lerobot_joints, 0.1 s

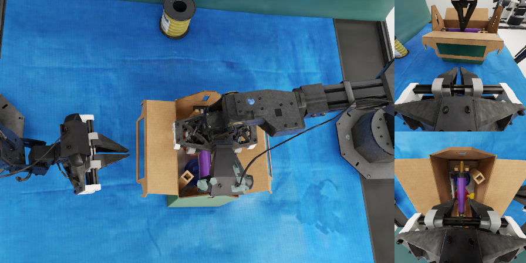R joints 6 26 -17 0 82 -84, -47 1 152, 0 -2 -100, 0 100 -2, 36. L joints -32 2 75 137 58 -170, -50 166 93, 11 -92 -37, -99 -11 -1, 0. Camera -249 189 892, 29 -22 -93, -5 -98 21
{"right_j1.pos": 5.9, "right_j2.pos": 26.1, "right_j3.pos": -16.8, "right_j4.pos": 0.1, "right_j5.pos": 82.2, "right_j6.pos": -84.2, "right_grip.pos": 63, "left_j1.pos": -32.1, "left_j2.pos": 1.7, "left_j3.pos": 75.3, "left_j4.pos": 136.8, "left_j5.pos": 58.4, "left_j6.pos": -169.9, "left_grip.pos": 0}

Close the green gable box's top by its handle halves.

{"right_j1.pos": 5.5, "right_j2.pos": 23.7, "right_j3.pos": -22.9, "right_j4.pos": 0.8, "right_j5.pos": 89.5, "right_j6.pos": -84.1, "right_grip.pos": 65, "left_j1.pos": -31.3, "left_j2.pos": 1.8, "left_j3.pos": 75.6, "left_j4.pos": 138.7, "left_j5.pos": 58.2, "left_j6.pos": -170.9, "left_grip.pos": 0}
